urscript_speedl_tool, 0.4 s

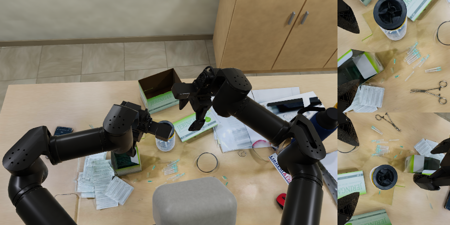R 52 963 503, -37 92 -12, -32 0 95, 92. L -122 1012 428, 0 100 0, -37 0 -93, 92. Camera 1196, -1 87 49, 100 1 0

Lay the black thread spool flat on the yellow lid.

speedl(in_tool([-0.018, -0.007, -0.014, 0.00, 0.00, 0.00]), a=5) # right
rq_move(0) # right
speedl(in_tool([0.000, 0.000, 0.000, 0.00, 0.00, 0.00]), a=5) # left
rq_move(0) # left
